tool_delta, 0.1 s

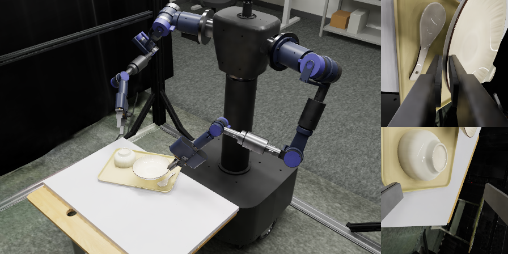R -360 1207 1746, 0 53 -85, 1 -85 -53, 89. L -93 1256 1501, -66 75 8, -74 -66 7, 7. Camera 1343, 0 56 83, 100 0 0

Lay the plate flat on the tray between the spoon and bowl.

R501498501500500501501 L466510510497500501493
